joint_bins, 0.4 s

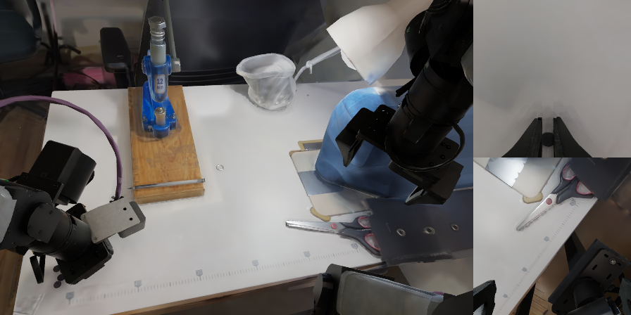R joints -25 61 69 -91 4 29, 136 -306 228, 8 -11 -99, -81 -58 1, 89. L joints -28 81 27 -18 10 38, 202 88 15, 18 -30 -94, -92 -38 -5, 8. Camera -78 7 563, 62 -27 -74, -25 -96 14

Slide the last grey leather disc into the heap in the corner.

128 128 128 128 128 128 255 146 116 121 121 133 146 21
